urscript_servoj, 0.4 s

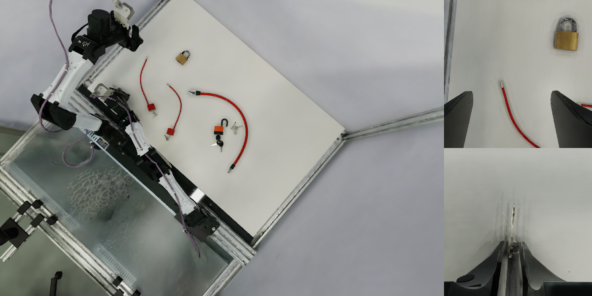R joints 77 166 139 5 1 -21, 184 407 21, 23 90 -37, 93 -9 34, 9. L joints 14 87 82 -35 7 5, 406 391 265, 78 8 -62, 10 -99 0, 67. Camera 235 -235 1277, 6 5 -100, 66 -75 0
servoj([1.3442, 2.8918, 2.4306, 0.0846, 0.0159, -0.3717]) # right
rq_move(230) # right
servoj([0.2439, 1.5159, 1.4288, -0.6092, 0.1206, 0.0868]) # left
rq_move(66) # left

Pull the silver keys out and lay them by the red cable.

servoj([1.3431, 2.8686, 2.4299, 0.0403, 0.0138, -0.3652]) # right
rq_move(164) # right
servoj([0.2439, 1.5158, 1.4288, -0.6088, 0.1206, 0.0844]) # left
rq_move(65) # left
